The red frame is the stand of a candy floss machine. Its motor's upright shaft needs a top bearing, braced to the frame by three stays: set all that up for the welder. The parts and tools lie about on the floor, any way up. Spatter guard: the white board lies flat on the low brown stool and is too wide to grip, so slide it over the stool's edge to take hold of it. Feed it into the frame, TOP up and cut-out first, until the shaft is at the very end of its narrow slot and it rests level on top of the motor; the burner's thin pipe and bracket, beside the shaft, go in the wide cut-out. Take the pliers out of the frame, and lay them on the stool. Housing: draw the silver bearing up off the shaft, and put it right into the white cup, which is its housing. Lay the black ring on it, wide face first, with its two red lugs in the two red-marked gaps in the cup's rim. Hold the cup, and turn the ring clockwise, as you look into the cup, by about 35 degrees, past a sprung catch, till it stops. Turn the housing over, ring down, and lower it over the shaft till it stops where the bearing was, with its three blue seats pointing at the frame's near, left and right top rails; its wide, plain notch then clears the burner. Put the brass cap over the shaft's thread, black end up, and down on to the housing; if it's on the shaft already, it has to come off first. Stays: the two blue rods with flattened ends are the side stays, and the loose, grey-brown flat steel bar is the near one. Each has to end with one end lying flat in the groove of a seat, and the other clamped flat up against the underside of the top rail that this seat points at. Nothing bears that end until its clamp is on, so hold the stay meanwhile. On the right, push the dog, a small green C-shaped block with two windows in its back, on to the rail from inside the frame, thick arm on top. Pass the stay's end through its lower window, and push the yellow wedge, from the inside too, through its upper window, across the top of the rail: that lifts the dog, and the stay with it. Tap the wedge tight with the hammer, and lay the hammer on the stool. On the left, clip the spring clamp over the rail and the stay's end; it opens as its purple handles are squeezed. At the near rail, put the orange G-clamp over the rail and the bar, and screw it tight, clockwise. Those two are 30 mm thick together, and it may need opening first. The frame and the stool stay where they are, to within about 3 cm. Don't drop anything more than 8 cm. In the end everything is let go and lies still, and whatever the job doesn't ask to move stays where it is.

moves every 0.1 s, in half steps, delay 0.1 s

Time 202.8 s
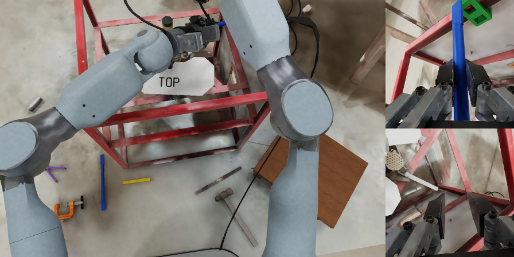C571 R512662408491586550511451586027e557620292 L530673391561544567522571433013e420639276

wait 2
L500506500
L500512500
L500516500
L500516498
L500516498500502502490
L500518498
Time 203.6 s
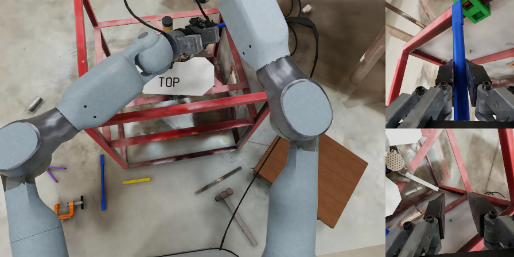C571 R512662408491586550511451587027e557620292 L530675391561544567522571433013e420641276

L498516498
L498516500
L500514500
L500516498
L498516498
